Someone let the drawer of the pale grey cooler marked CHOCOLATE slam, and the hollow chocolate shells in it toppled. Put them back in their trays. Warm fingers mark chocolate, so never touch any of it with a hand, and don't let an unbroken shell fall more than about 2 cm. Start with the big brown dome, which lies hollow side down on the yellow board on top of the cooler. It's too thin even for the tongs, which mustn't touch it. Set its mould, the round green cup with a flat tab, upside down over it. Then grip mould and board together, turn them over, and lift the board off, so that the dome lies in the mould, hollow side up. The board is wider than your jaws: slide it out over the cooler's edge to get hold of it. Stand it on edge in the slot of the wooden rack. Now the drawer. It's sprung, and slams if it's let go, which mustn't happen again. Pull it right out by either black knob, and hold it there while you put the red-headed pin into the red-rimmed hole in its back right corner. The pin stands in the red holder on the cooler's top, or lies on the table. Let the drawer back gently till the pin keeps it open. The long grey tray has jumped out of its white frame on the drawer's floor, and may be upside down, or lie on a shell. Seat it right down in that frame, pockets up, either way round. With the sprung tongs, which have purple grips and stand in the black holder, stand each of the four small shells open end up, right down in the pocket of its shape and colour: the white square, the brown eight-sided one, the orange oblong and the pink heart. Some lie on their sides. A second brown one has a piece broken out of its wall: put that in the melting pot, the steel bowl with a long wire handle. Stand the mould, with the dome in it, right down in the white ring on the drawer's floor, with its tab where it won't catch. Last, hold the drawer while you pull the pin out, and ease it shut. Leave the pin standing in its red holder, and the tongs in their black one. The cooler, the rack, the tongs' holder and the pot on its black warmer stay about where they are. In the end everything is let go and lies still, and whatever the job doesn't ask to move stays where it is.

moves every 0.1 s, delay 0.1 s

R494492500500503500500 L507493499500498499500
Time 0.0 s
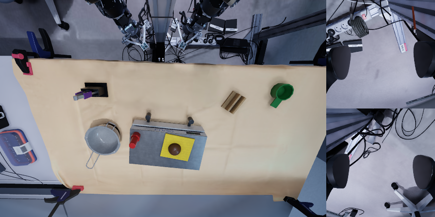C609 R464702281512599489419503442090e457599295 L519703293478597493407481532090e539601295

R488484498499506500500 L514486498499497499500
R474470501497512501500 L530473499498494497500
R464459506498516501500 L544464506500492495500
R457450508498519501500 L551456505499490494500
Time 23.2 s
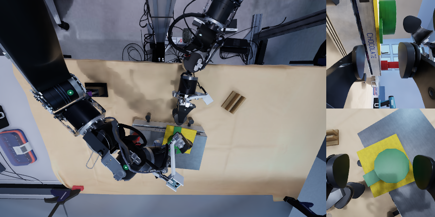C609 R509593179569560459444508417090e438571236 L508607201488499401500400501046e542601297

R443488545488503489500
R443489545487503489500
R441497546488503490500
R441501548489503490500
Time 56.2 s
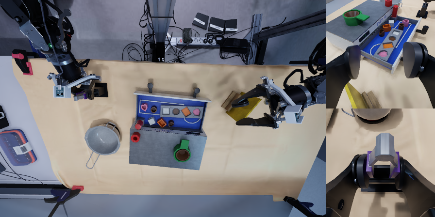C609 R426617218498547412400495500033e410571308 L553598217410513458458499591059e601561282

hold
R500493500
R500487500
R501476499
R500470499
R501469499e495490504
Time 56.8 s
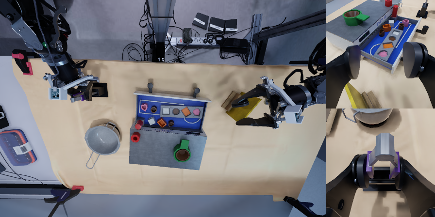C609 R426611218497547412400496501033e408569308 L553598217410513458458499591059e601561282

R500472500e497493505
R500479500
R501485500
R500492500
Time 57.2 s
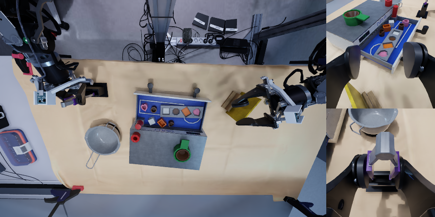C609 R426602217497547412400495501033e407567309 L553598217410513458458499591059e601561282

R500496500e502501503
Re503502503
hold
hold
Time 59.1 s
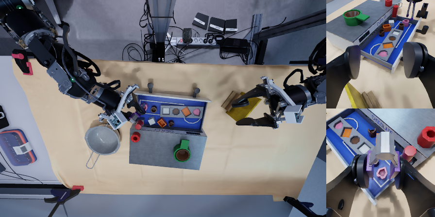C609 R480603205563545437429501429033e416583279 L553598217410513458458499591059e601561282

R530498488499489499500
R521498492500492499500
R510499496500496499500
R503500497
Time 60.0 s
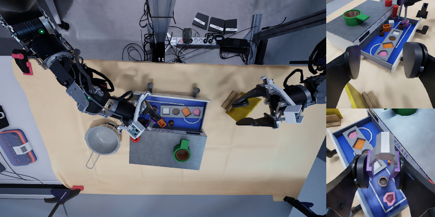C609 R491602201573543447441501419033e422585269 L553598217410513458458499591059e601561282

hold
hold
R500502501499501502500
R499505502498501504500
R499506503498501505500
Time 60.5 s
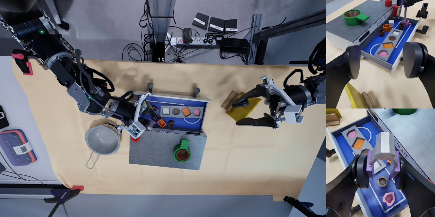C609 R491603200572544446441499420033e422585269 L553598217410513458458499591059e601561282

R499506504498501505500
R500507504
R500508503
R500509502
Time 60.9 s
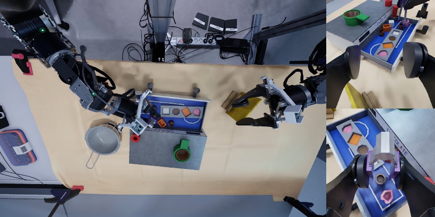C609 R490605201569546444440493420033e422586269 L553598217410513458458499591059e601561282

R499510501
R499510501
R499509501
R500505502
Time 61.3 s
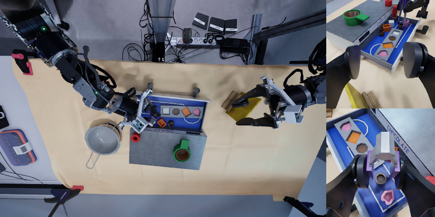C609 R490607201569545444440493420033e423586270 L553598217410513458458499591059e601561282

R500503502
R500502501
hold
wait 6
R500500500500500500485
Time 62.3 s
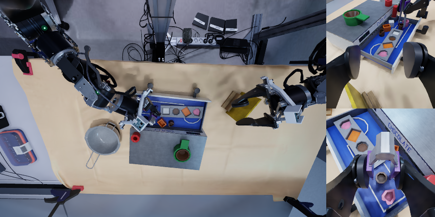C609 R490608201569546444440494420033e423586271 L553598217410513458458499591059e601561282

R500500500500500500485
R500500500500500500491
R500500500500500500491
R500500500500500500490
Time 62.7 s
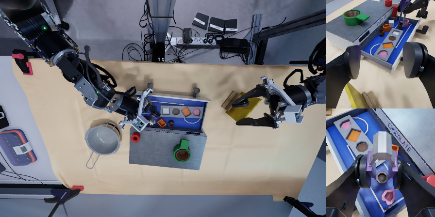C609 R490608201569546444440494420028e423586270 L553598217410513458458499591059e601561282

R500495500
R500490500
R507478499500501499490
R514467496499503499490
R536471492497506498490
R554480490497509497490
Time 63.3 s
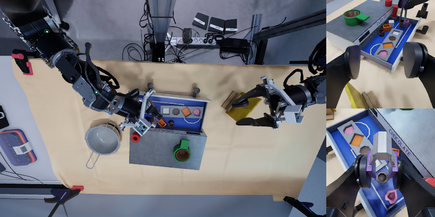C609 R493603201566548442436494423028e426587268 L553598217410513458458499591059e601561282

R557491496499506496490
R548496497499504496490
R525506497500502498490
R510512499
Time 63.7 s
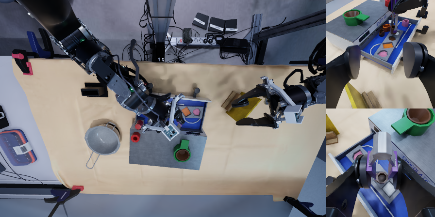C609 R511600199561545435429495429028e441593263 L553598217410513458458499591059e601561282

R501508499
R499504500
hold
hold
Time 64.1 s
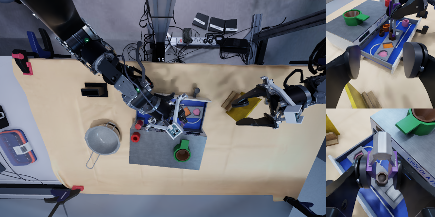C609 R512603198561545435429495430028e443594264 L553598217410513458458499591059e601561282

R498502501500500499490
R496505503500499497490
R496508503501499498505
R495510500
R497506499501501500508
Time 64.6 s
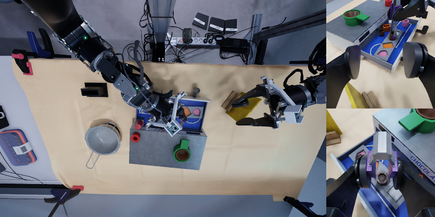C609 R512605199564543436430497429028e442594265 L553598217410513458458499591059e601561282

R498505499
R498505500
R498504500
R499502501
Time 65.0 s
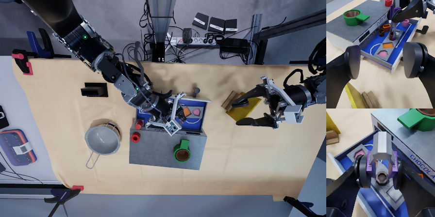C609 R512606199563543435429497429028e442594266 L553598217410513458458499591059e601561282

hold
hold
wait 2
R499498499501500501500
R500497499502501503500
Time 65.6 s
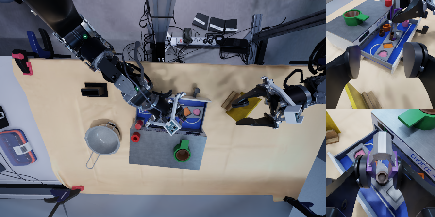C609 R512606199563544436429498429028e442594266 L553598217410513458458499591059e601561282

R501495498502502503500
R502492497501501502500
R502495497
R502499498
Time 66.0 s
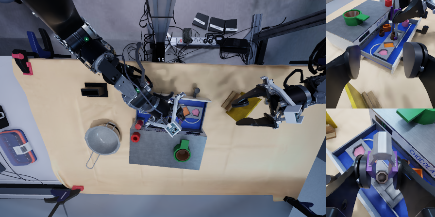C609 R511607199560549437429497430028e443594264 L553598217410513458458499591059e601561282

R502503499
R502504499
R501503500
hold
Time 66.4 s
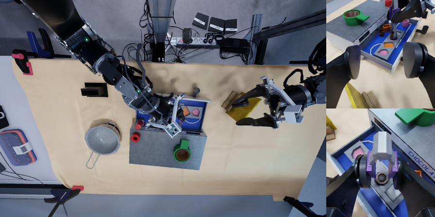C609 R511607198560548436428497430028e443594264 L553598217410513458458499591059e601561282

hold
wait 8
R500500500499500499500
R499500501498500498500
R497501502498500498500
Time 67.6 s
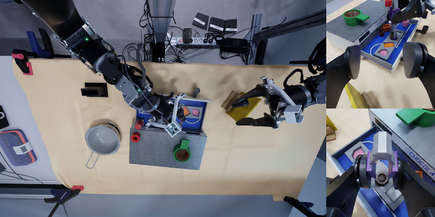C609 R512607198561547436428497430028e443594264 L553598217410513458458499591059e601561282

R496502502498500497500
R496502501499500499514
R497502500
R498501499500501500496
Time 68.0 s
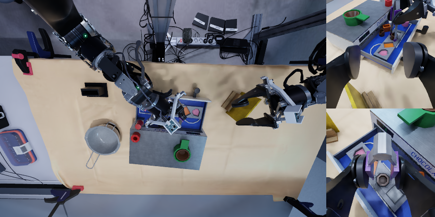C609 R512607199562543435429498430037e442594266 L553598217410513458458499591059e601561282

R498501499500501500491
R498501500500500500495
R498501500
R498501500
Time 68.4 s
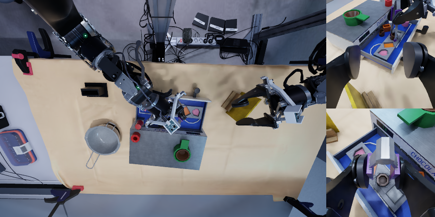C609 R512607199562543435429497430033e442594266 L553598217410513458458499591059e601561282

R498501500
R499493500
R499484500
R492477501500504500500
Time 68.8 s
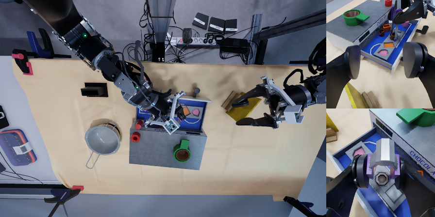C609 R511607200562545435429498430033e442594267 L553598217410513458458499591059e601561282

R486469500498507499500
R467481503498515499500
R451495505498522500500
R448507510501523501500
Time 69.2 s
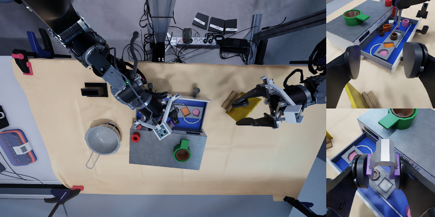C609 R501599199550543425418497443033e440594269 L553598217410513458458499591059e601561282

R454508512502520500500
R464505509500516500500
R469504507500514500500
R479501505500509500500e506504521
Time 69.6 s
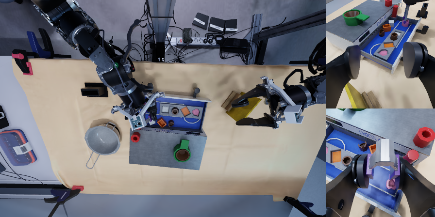C609 R484602203528545415405497468033e435595280 L553598217410513458458499591059e601561282

R486499504499506500500e509504518
R496499503500504498500
R501499502
R502496500
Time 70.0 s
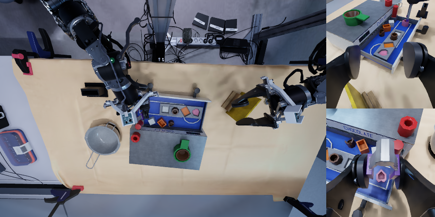C609 R478603204520546413403496475033e437595285 L553598217410513458458499591059e601561282

R502496499
R502496499
R502496499
R502497500
R501499500
hold
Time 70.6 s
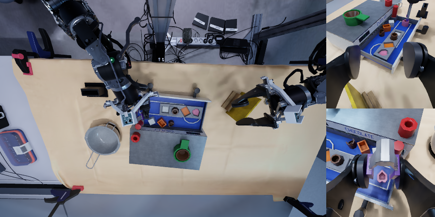C609 R478602204520545413403497475033e437596285 L553598217410513458458499591059e601561282

hold
R501503499
R501506499500499501500
R501509499501498501500
R500511499502498501500
R500512499501498502500
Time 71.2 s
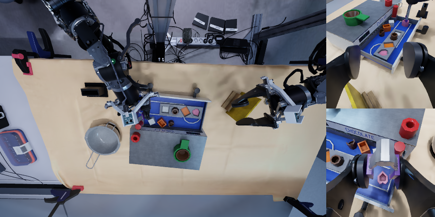C609 R479604203521545413403497475033e437596286 L553598217410513458458499591059e601561282

R499511499e503501504
R499511500502499502500e503501504
R498510500
R500506500
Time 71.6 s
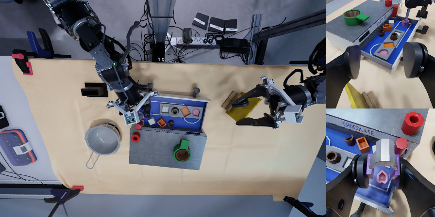C609 R479607203522546414404496473033e438596286 L553598217410513458458499591059e601561282

R500504500
R500502500
R500502500
hold
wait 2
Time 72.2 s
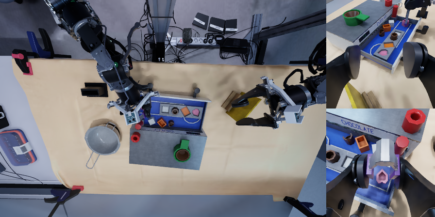C609 R479608203522547414404495473033e438596286 L553598217410513458458499591059e601561282

hold
hold
R500501500500499500485
R500500500500499500485
R499501501500500500490
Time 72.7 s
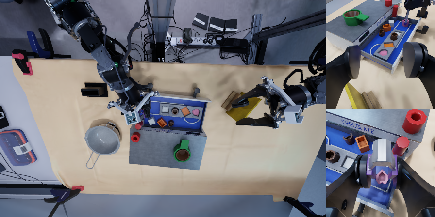C609 R479608203522547414404495472028e438596286 L553598217410513458458499591059e601561282

R499500501500500500490
R499500501500500500490
R500495500
R499490500
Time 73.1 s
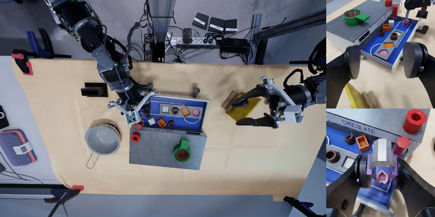C609 R479608203523547414404495472028e438596286 L553598217410513458458499591059e601561282

R505478499500499500490
R510467497
R532467492497495500490
R553475491497491499490
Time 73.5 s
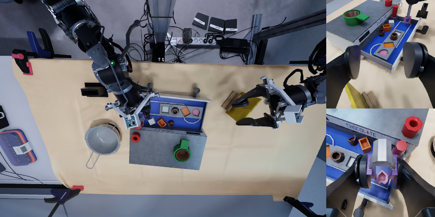C609 R481602203522550416404494471028e440596282 L553598217410513458458499591059e601561282

R566480490498490498490
R566484490498490499490
R567489490498490499490
R566494491499490499490e535493468
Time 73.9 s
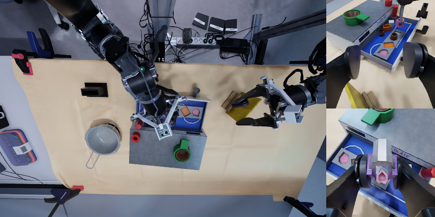C609 R504596200533549419409494460028e454597270 L553598217410513458458499591059e601561282

R562499493499491499490e529491470
R556499492498491500490
R543505494499493500490
R533508495499495500490
